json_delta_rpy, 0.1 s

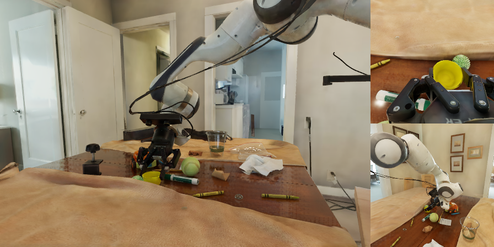R 625 111 32, -29 71 -64, 92 38 0, 59. Camera 187 530 250, 59 -80 -11, -80 -59 -2

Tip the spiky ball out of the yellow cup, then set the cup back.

{"arm": {"position": {"x": 2.1, "y": 0.7, "z": -0.2}, "rotation": {"roll": 0.1, "pitch": -0.2, "yaw": -0.1}, "grip": 0.30}}
